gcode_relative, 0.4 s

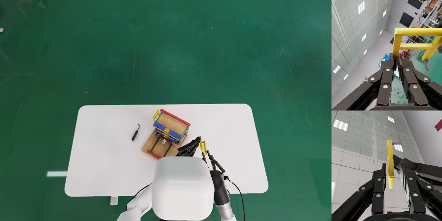R 418 -187 334, 88 34 32, -14 85 -51, 22. L 474 -148 369, 70 -65 29, -13 -52 -84, 8. Camera 75 8 1393, 47 1 -88, 4 -100 1

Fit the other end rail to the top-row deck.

T1 G91 G1 X7.6 Y2.7 Z3.6 A0.0 B0.0 C0.0 S22.8
T2 G91 G1 X0.0 Y0.0 Z0.0 A0.0 B0.0 C0.0 S0.0
